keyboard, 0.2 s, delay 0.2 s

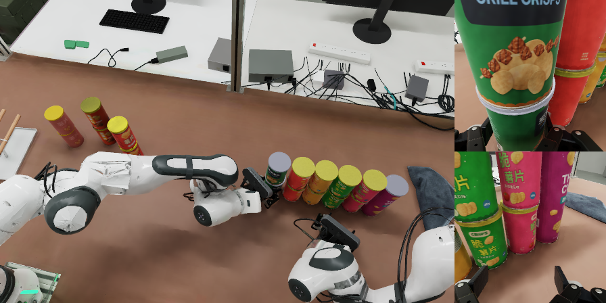R 389 1022 312, 60 47 65, 74 0 -67, 88. L 170 1044 465, 71 48 52, 59 -1 -81, 67. Camera 1083, 0 86 50, 100 0 0

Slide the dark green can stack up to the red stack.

L> d1 r1 w1 z22
